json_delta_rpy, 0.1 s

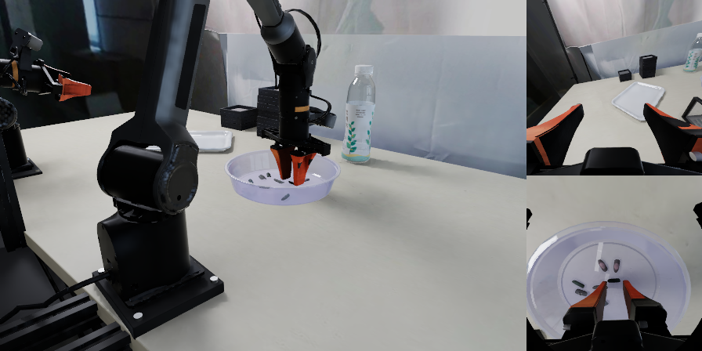R 362 -213 23, 0 1 -100, -9 -100 -1, 31. L 170 294 177, 98 3 -21, -1 -98 -17, 100. Camera -194 -637 289, 69 63 -36, 67 -74 0

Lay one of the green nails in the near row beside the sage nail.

{"right": {"position": {"x": -0.1, "y": -0.2, "z": -2.5}, "grip": 0.32}}
